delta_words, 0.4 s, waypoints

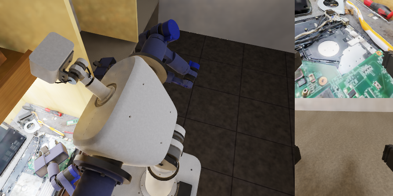R -355 993 884, -88 37 30, 31 -2 95, 82. L -504 1015 367, -50 49 72, 78 -12 62, 82. Camera 1058, 0 83 55, 100 0 0

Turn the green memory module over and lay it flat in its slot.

R up 1 away 1 tipaway 0 L right 81 up 8 away 161 tipnear 6 cw 26 tipleft 5
